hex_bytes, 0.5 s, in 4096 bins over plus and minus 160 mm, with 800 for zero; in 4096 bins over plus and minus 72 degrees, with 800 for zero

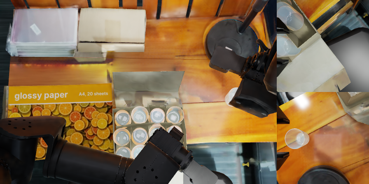R 287 876 206, 0 100 0, 41 0 91, 50. L 64 922 47, 1 100 1, -63 1 -78, 50. Camera 990, 0 97 23, 100 0 0

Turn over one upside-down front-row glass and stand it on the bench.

8008008008008008008668127EA7F08008008008A5
